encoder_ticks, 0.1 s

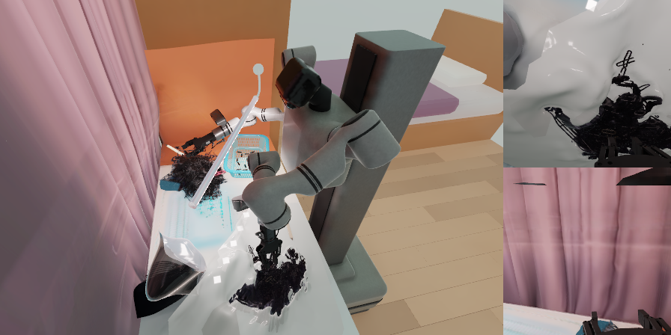R joints -12 119 -71 -73 -75 -45 80, 429 -322 137, 93 25 -27, 26 -97 -1, 62. L joints -61 -100 156 105 119 106 -213, 189 239 84, 0 47 -88, -91 -37 -20, 28. Camera 330 615 840, -15 -73 -67, -98 20 0
1917,3402,1239,1222,1195,1535,2959,62,1359,915,3826,3238,3396,3254,-379,28

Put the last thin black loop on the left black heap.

1917,3402,1239,1222,1195,1535,2959,62,1331,876,3795,3236,3372,3268,-395,25
